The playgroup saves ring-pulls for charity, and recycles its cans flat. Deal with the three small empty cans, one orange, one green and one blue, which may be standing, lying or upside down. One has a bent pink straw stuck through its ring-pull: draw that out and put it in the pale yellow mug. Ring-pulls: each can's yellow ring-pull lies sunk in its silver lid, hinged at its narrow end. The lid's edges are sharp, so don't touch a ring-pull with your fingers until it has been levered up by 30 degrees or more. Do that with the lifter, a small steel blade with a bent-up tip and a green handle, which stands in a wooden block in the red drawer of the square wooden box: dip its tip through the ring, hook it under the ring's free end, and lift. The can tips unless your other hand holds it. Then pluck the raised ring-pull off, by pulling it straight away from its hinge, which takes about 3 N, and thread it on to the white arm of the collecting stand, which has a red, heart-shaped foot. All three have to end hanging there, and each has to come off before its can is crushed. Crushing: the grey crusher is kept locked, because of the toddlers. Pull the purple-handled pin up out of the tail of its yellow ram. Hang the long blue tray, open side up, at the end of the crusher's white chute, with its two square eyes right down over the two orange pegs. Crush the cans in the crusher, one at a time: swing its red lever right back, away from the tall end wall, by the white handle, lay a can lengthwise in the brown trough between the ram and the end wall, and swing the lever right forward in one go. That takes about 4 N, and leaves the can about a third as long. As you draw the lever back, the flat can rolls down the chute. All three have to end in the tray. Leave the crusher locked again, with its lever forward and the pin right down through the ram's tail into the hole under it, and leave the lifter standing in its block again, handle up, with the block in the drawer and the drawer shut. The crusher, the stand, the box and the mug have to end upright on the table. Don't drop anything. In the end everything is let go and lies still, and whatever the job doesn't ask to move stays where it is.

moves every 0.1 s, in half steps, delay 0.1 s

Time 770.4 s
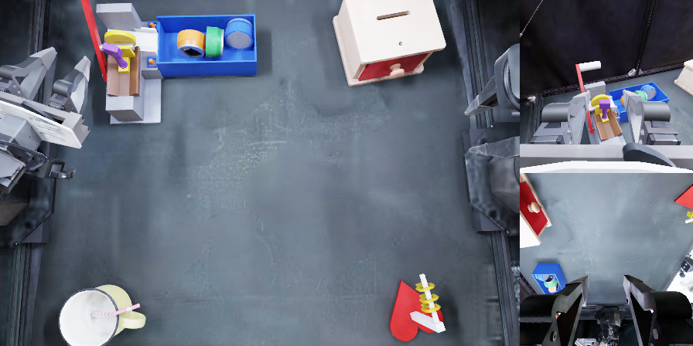C579 R562616288457590498503499400039 L436628318529534589595496470043

L504498498
hold
hold
hold
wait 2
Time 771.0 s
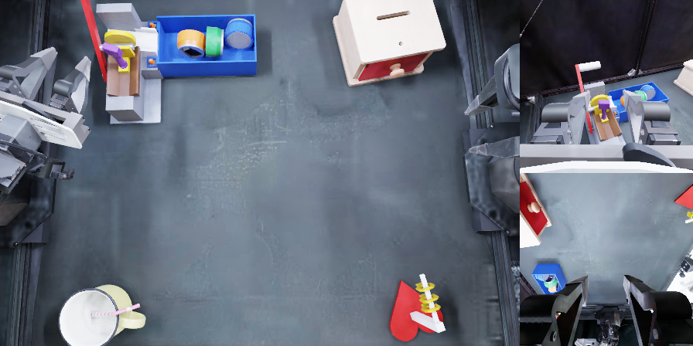C579 R562616288457590498503499400039 L436628318529534589595497470043

hold
hold
hold
hold
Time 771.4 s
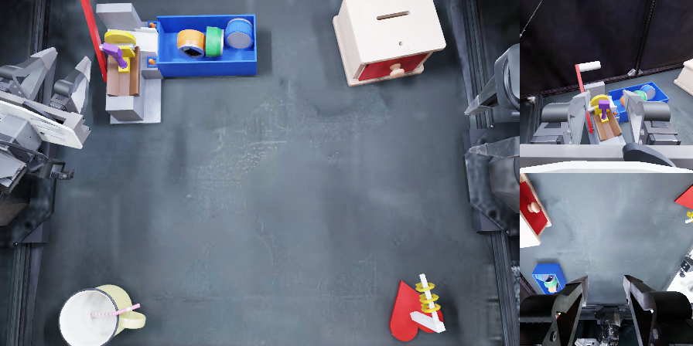C579 R562616288457590498503499400039 L436628318529534589595497470043

hold
hold
hold
hold
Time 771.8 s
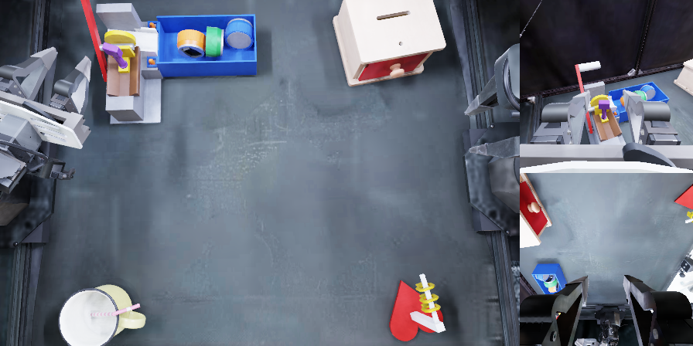C579 R562616288457590498503499400039 L436628318529534589595497470043

hold
hold
hold
hold
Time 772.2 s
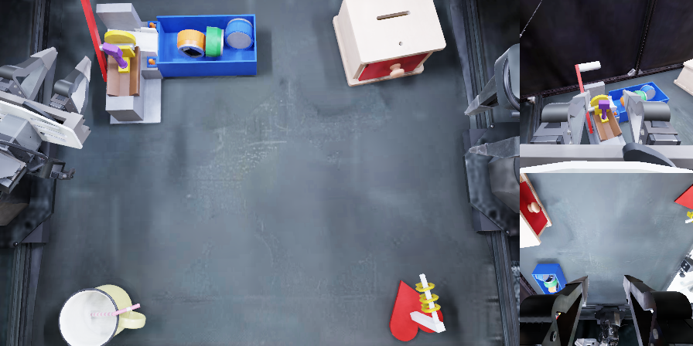C579 R562616288457590498503499400039 L436628318529534589595497470043

done
